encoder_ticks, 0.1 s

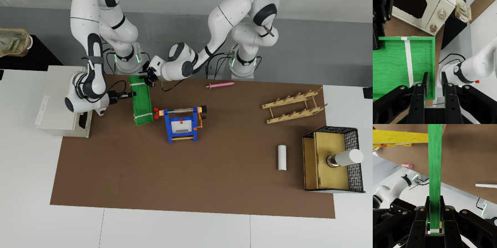R joints -17 -6 9 -127 36 84 -13, 372 -263 213, -42 64 -64, -20 -75 -63, 17. L joints -12 4 -51 -121 -61 144 57, 268 -224 226, -21 -74 -63, -88 -14 45, 25. Camera 875 42 1449, -27 -1 -96, -4 100 0
1855,1982,2155,604,2460,2999,1899,17,1913,2088,1467,670,1349,3691,2698,25

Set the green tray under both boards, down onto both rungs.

1855,1983,2155,604,2460,2999,1899,0,1906,2115,1465,688,1363,3706,2692,25
